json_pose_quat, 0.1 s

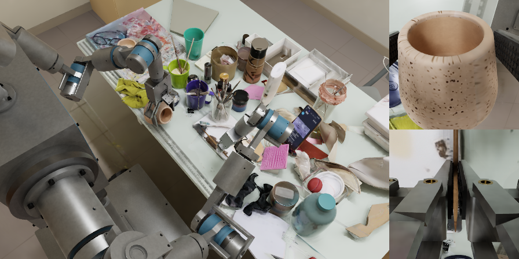R 480 -128 49, 1 30 -95, -100 4 0, 4. L 392 101 64, 0 -3 -100, -98 -21 1, 82. Camera 54 -508 1086, 33 41 -85, 78 -62 0
{"right": {"position": [0.480, -0.128, 0.049], "rotation": [0.108, -0.686, 0.712, 0.107], "gripper": 0.004}, "left": {"position": [0.392, 0.101, 0.064], "rotation": [0.013, 0.777, -0.629, 0.009], "gripper": 0.082}}

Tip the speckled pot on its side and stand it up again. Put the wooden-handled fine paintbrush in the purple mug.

{"right": {"position": [0.509, -0.132, 0.050], "rotation": [0.109, -0.680, 0.718, 0.106], "gripper": 0.000}, "left": {"position": [0.393, 0.112, 0.061], "rotation": [-0.048, 0.772, -0.631, -0.060], "gripper": 0.041}}
